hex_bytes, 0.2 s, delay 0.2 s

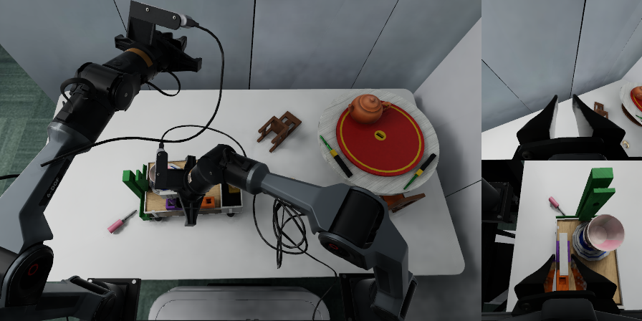R -141 713 219, -47 88 -4, -6 1 100, 27. L -124 449 465, 30 42 85, 94 1 -34, 27. Camera 837, 1 91 41, 100 -1 0

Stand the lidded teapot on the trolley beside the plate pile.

7738717267C87D28B0B7B800800800800800800BAB
